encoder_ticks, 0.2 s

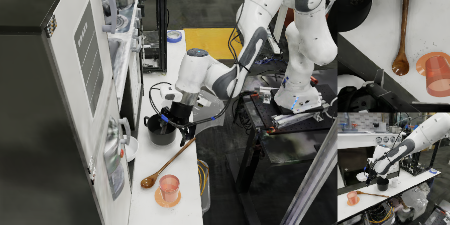R joints 13 22 13 -113 6 156 -24, 628 312 155, 28 25 -93, -67 74 0, 88. Camera 741 1086 1069, -9 -71 -70, -99 13 0
2202,2301,2191,757,2111,3824,1775,88

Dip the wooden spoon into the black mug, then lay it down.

2203,2306,2190,763,2109,3822,1776,87
